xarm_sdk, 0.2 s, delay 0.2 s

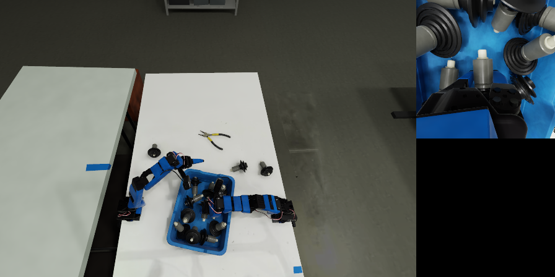R -21 7 53, -3 28 -96, 11 96 27, 25. L 157 78 129, 20 -26 -94, -18 94 -30, 81. Camera -183 9 954, 50 -2 -86, 1 -100 2
right.set_servo_cartesian([-20.6, 7.2, 52.7, 164.2, -3.4, 174.5])
right.set_gripper_position(187)
left.set_servo_cartesian([156.6, 77.9, 129.1, -162.3, 8.2, -166.7])
left.set_gripper_position(605)

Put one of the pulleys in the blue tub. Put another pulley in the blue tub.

right.set_servo_cartesian([-19.5, 6.6, 34.0, 164.9, -3.2, 174.5])
right.set_gripper_position(62)
left.set_servo_cartesian([197.5, 112.2, 120.1, -164.3, 10.5, -166.7])
left.set_gripper_position(611)
